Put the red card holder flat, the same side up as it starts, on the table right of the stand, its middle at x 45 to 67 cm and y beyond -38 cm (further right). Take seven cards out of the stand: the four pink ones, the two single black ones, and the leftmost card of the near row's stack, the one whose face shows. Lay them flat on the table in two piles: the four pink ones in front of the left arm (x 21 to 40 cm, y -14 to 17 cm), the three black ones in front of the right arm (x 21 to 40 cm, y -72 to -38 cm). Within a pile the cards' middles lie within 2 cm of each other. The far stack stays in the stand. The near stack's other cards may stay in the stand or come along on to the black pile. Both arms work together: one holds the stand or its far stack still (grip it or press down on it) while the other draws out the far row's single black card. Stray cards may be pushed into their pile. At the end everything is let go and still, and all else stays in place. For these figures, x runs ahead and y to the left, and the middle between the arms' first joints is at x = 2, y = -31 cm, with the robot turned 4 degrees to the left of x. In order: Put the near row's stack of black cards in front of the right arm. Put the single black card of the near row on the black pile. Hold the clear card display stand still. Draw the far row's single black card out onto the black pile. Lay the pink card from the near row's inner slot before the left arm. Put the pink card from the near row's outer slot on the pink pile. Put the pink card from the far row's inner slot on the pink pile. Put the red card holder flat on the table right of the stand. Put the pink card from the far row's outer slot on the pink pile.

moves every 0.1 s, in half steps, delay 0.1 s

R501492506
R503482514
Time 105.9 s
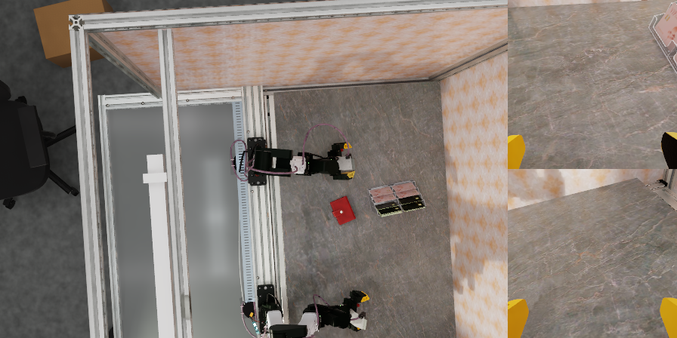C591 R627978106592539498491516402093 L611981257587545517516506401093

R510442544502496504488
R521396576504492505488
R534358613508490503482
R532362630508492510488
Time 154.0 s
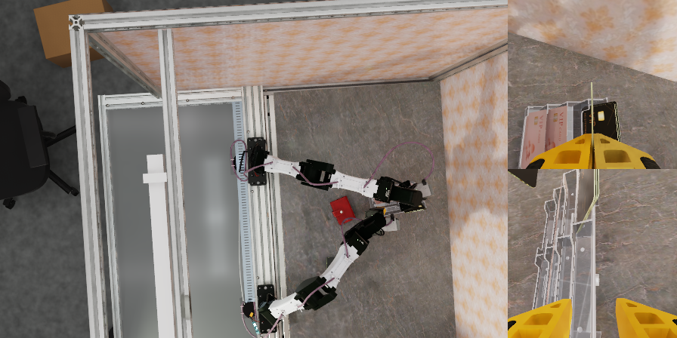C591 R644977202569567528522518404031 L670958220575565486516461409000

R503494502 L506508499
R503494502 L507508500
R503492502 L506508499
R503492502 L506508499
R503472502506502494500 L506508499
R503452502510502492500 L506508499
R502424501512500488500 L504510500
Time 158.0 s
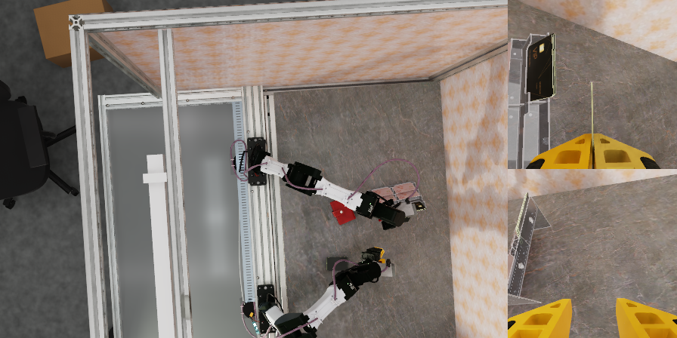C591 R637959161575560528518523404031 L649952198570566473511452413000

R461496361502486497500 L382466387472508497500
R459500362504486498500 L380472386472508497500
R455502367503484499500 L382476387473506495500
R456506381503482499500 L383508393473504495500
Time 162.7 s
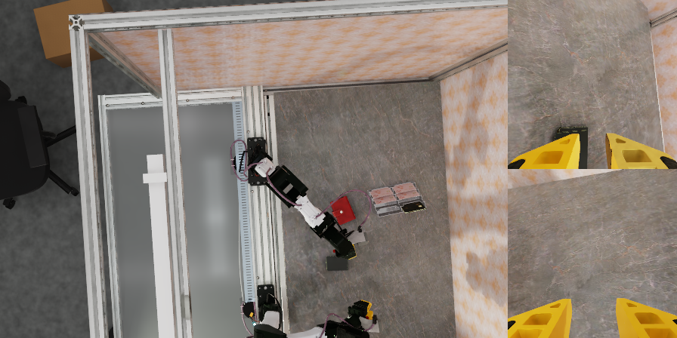C591 R626960113574559533522525406031 L614969168564560452507433426018

L566500640552508537500
L561518637553510540500
L556534638554512545500
L550536639553512547505
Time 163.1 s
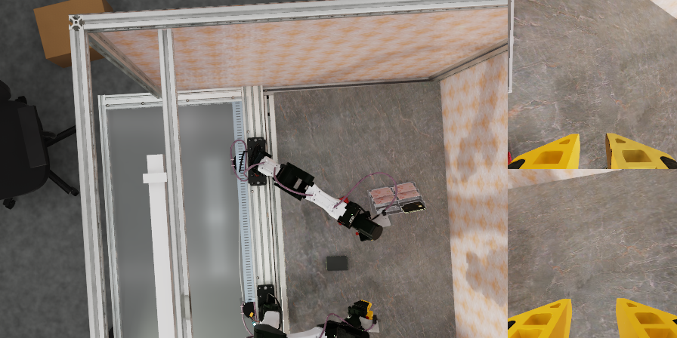C591 R626960113574559533522525406031 L633964189559575470517452414018

L550526639552510546505
L533532622543510541500
L516542604538508538500
L487550574529508532500
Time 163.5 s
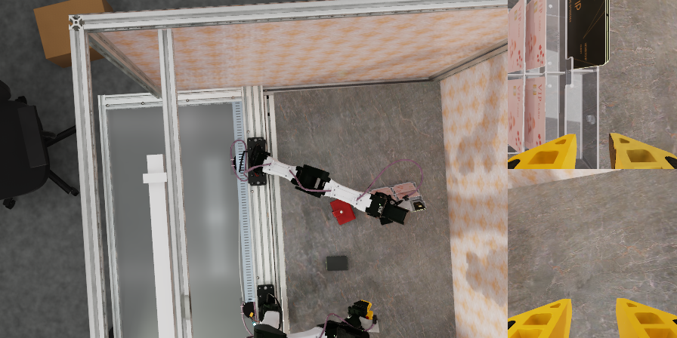C591 R626960113574559533522525406031 L648968208548587487522473406022

L478546547521508527500
L472526530513506520500
L480508521507504511500
L486498519505502508500
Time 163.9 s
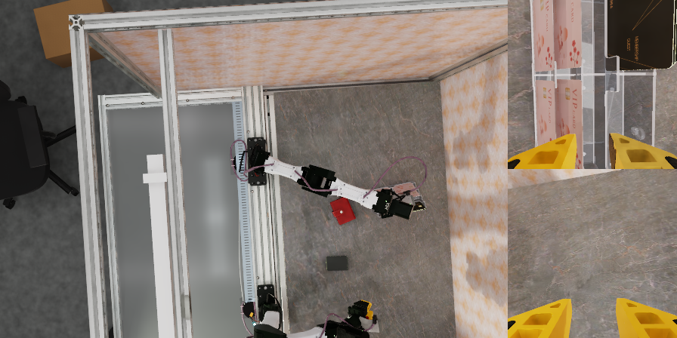C591 R626960113574559533522525406031 L648975213539592493522484404022

L487496518505502508500
L487496518505500508500
L487496518505500508500
L489494517503500507500
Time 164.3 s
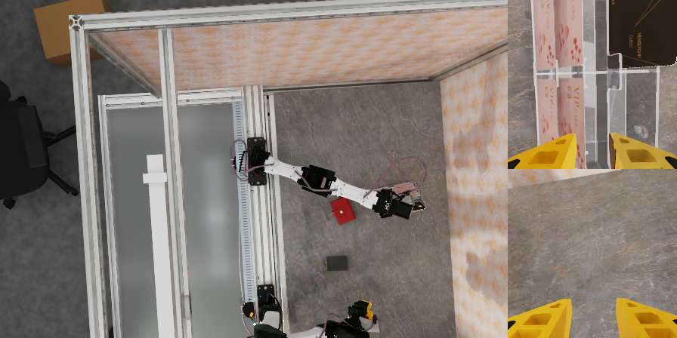C591 R626960113574559533522525406031 L647976214538592494521485403022

L494492513
L499492506
hold
hold
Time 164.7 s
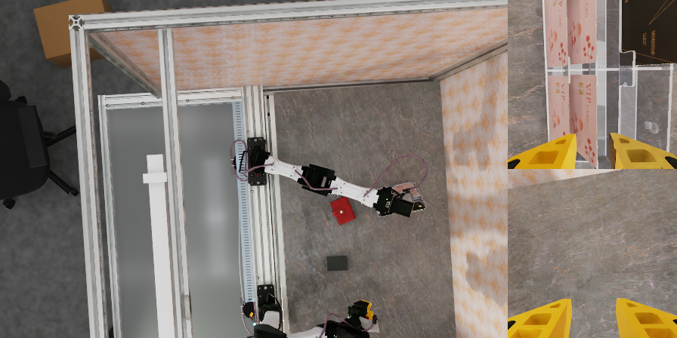C591 R626960113574559533522525406031 L646975216536593495522487403022

L499502497
L500502496
L500502496
L500502496
L500502496
L500502496
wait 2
L503504499
L504508498
L506522499501502498500
L508538498
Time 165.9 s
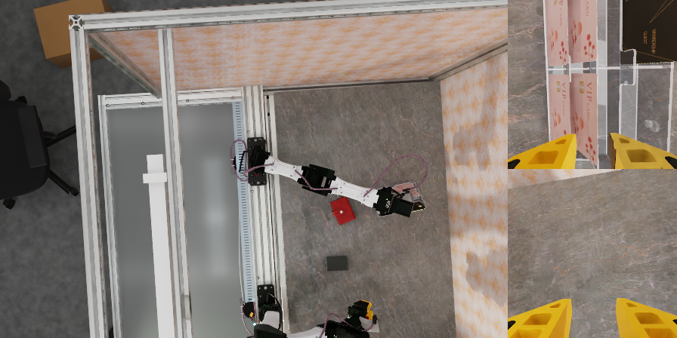C591 R626960113574559533522525406031 L646974216536593496522487403022

L508550498
L506560499
L506552499
L506538499
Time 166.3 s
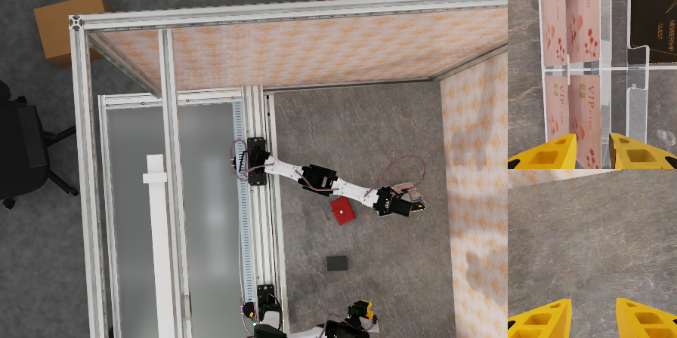C591 R626960113574559533522525406031 L646980216535594496522487403022

L507522500
L506514499
L503512499
L500514500
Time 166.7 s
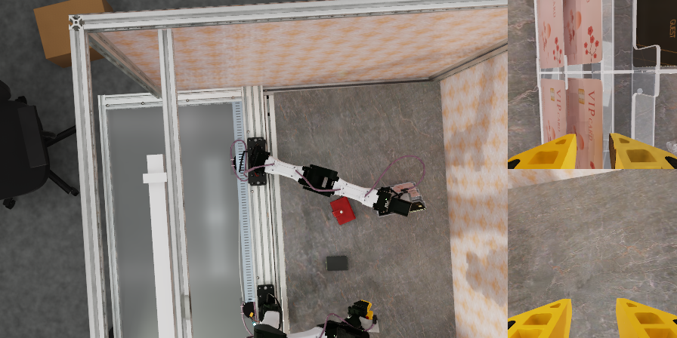C591 R626960113574559533522525406031 L647982216536593495521487403022

L499514502
L499514502
L499510502
hold
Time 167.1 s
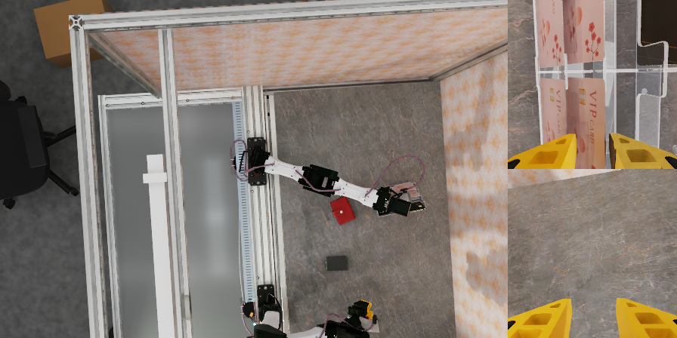C591 R626960113574559533522525406031 L647984216536593496521487403022

hold
hold
hold
hold
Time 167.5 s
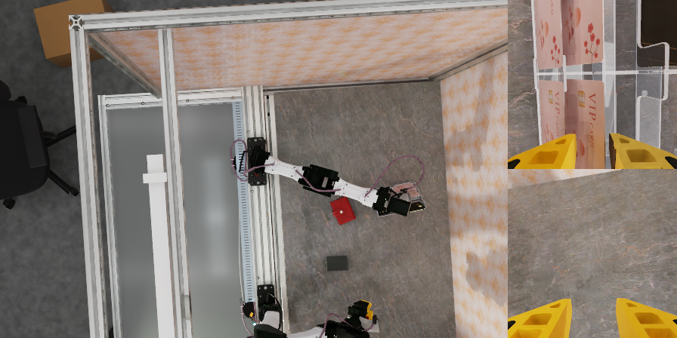C591 R626960113574559533522525406031 L647984216536593495521487403022

L502498504503500499500
L506496506505500496500
L512492512509498494500
L518490516512498488500
L515492518512498491500
L508494517512500496500
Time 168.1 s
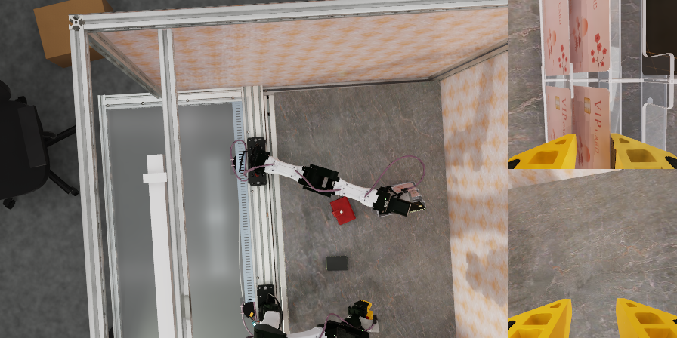C591 R626960113574559533522525406031 L648984217539592499521490403022

L493500512508500503500
L481504507504500509500
L481504505503500511495
L481504505503500511495
